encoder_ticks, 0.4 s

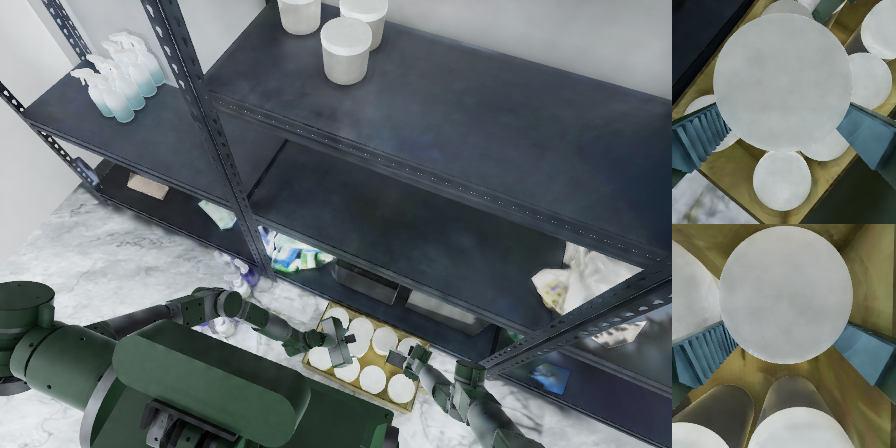R joints -65 95 -8 -10 19 16 84, 377 -266 89, 36 -2 -93, -7 -100 0, 86. L joints 48 108 70 -34 -29 11 -90, 331 -52 174, 26 -33 -91, -81 -58 -2, 86. Camera 37 -109 1578, 46 17 -87, 34 -94 0
1313,3125,1952,1936,2259,2230,3006,86,2592,3277,2840,1656,1719,2178,1029,86

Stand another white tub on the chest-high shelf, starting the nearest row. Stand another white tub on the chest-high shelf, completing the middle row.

1324,3097,1934,1863,2244,2271,3043,45,2577,3269,2818,1620,1741,2201,1023,45
